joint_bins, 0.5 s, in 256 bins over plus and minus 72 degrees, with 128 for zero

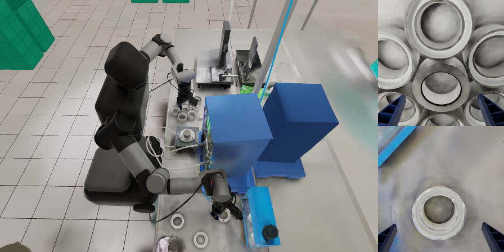R joints -50 -52 19 -58 134 -84 137, 494 -461 73, 20 -20 -96, -71 -70 0, 90. L joints -54 80 -64 -127 -106 -75 -107, 275 259 65, 1 0 -100, -71 -71 -1, 76. Camera 320 -664 1143, -1 57 -82, 100 2 0

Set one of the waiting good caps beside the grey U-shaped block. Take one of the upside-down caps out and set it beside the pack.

124 136 131 150 131 142 120 224 132 123 124 133 121 132 128 189
